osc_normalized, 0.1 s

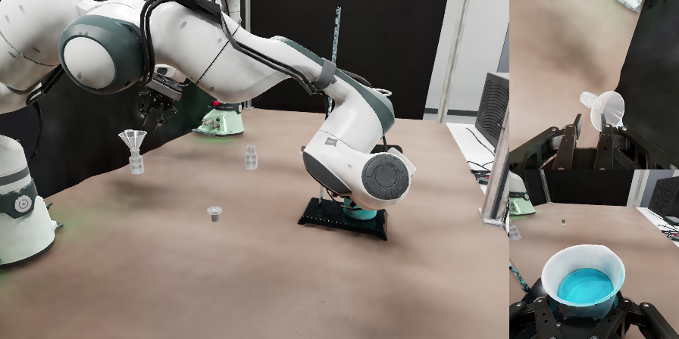R 674 -110 68, -13 86 -50, 99 16 2, 84. L -12 -40 169, -44 -20 -87, -81 -34 48, 34. Camera 712 -914 430, -35 87 -36, 93 37 0

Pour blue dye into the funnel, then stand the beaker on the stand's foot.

[0.001, 0.001, -0.003, 0.000, 0.000, 0.000, 0.00, 0.000, 0.000, 0.000, 0.000, 0.000, 0.000, 0.23]
